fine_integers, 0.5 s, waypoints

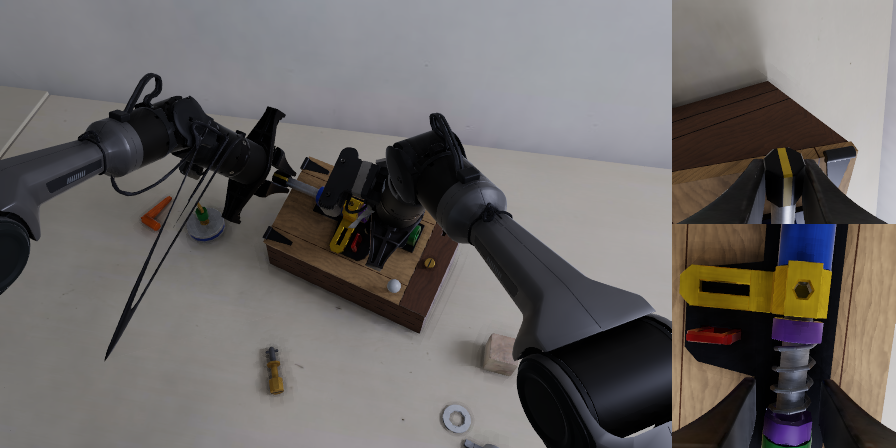R 443 -48 127, 35 14 -93, 92 -21 32, 33. L 495 117 123, 44 -41 -80, 79 -24 56, 20. Camera 9 -63 697, 59 12 -80, 20 -98 0
44339,-4806,12740,22888,18904,5555,3291,49499,11669,12276,20727,14068,1912,1988

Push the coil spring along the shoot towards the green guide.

43515,-4768,14740,22834,18947,5633,3200,49495,11650,12283,20739,14017,1930,0
